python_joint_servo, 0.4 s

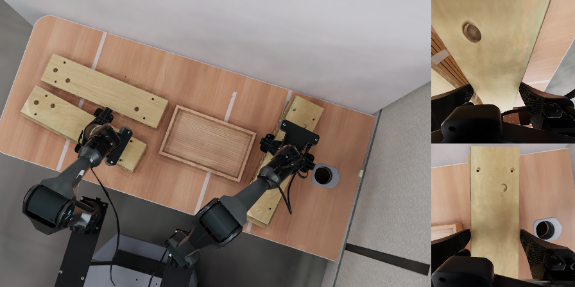R joints -35 110 -75 6 48 -25, 364 -339 67, 24 -4 -97, -14 -99 0, 99. L joints -11 87 -36 38 49 63, 227 224 53, 7 46 -88, -99 14 -1, 91. Camera 137 -197 1521, 12 4 -99, 33 -94 0
right.servo_j([-0.609, 1.926, -1.317, 0.103, 0.839, -0.433])
right.gripper.move(0.099)
left.servo_j([-0.189, 1.512, -0.629, 0.661, 0.861, 1.106])
left.gripper.move(0.091)

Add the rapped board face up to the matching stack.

right.gripper.move(0.100)
left.servo_j([-0.193, 1.511, -0.611, 0.670, 0.863, 1.093])
left.gripper.move(0.051)
